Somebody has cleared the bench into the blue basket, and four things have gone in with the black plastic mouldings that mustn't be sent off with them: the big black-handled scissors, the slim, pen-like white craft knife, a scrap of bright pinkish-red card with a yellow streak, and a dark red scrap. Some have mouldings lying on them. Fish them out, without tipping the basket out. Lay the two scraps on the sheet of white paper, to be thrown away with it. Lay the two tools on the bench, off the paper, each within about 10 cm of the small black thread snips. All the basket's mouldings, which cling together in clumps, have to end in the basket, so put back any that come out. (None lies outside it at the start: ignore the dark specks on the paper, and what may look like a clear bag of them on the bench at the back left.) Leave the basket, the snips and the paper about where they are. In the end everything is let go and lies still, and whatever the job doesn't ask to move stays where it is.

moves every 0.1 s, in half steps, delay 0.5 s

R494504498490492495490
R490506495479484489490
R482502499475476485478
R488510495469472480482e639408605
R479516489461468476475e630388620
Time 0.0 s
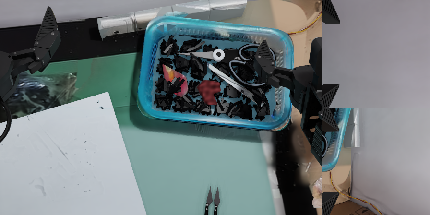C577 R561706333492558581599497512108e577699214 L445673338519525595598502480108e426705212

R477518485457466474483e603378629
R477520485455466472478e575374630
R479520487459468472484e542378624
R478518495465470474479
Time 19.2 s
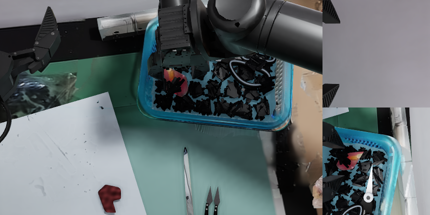C577 R509722318500600500600500507055e578636281 L445673338519525595598502480108e426705212

R500562494
R500546496
R500536496e492528496
R498522496e496524496
R496514494
R494504496
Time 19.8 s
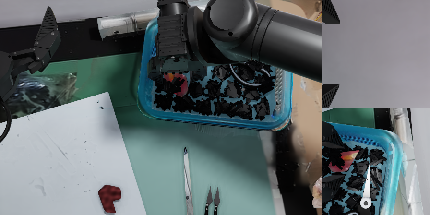C577 R509733319500600501600500504055e577641280 L445673338519525595598502480108e426705212

R492502496
R494502496
R494500496
R494500496
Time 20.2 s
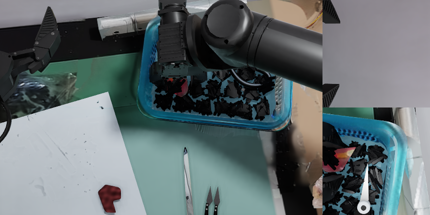C577 R509739319501600500600499503055e576645280 L445673338519525595598502480108e426705212

R494500496
R494500496
R494500496
R494500498
R494500498
R494500496
R494500496
R494500496
R494500496498500502460
R494500496498500502460
R498504498500500500460
R496504496500500502460
R498502496498500502460
R496502496498500502460
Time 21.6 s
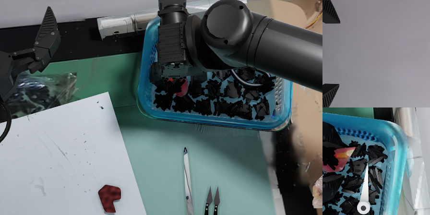C577 R509738319500600500600500504047e576645280 L445673338519525595598502480108e426705212

R498488498508500504490
R500474500520500507490
R502472500533500512490
R506476504543500514490
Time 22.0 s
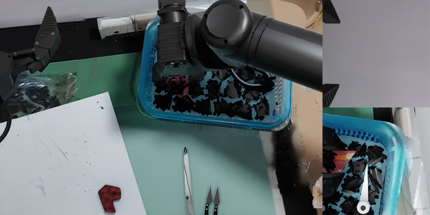C577 R509738319500600500600500503043e577645280 L445673338519525595598502480108e426705212

R512484497543500514490
R512488493541500514490
R514488495541500512490
R514490493541500512490
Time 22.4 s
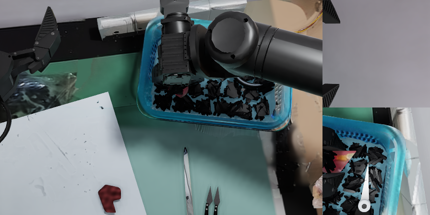C577 R508734321495599515600504504043e583645277 L445673338519525595598502480108e426705212

R514496491535500510490e538544452
R513502489526500509490e528542457
R512504493512502505490
R510506496
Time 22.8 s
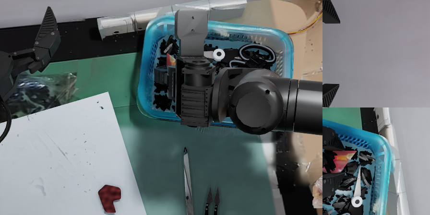C577 R509730323485587547599513507043e596649269 L445673338519525595598502480108e426705212

R508502502
R508502502
R508502502
R506502502
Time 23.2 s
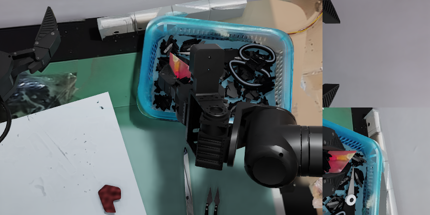C577 R510728322479574564598518511043e602655262 L445673338519525595598502480108e426705212

R506500502
R504500502
hold
hold
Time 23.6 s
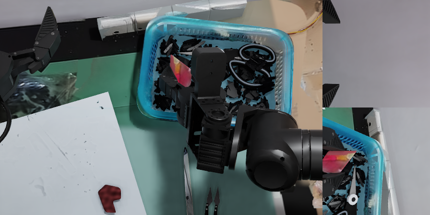C577 R510728322479574564598518511043e602656261 L445673338519525595598502480108e426705212

hold
R481478479490502497490
R462454458478502493490
R431440449470500494490
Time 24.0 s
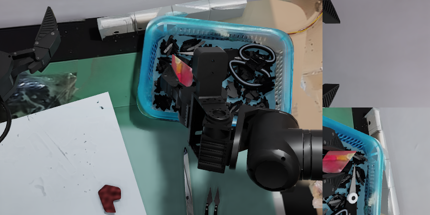C577 R511728322480574564598518510043e602656261 L445673338519525595598502480108e426705212

R429448447464504492490
R425464446462504492490
R429476447462506492490
R431492445460506492490
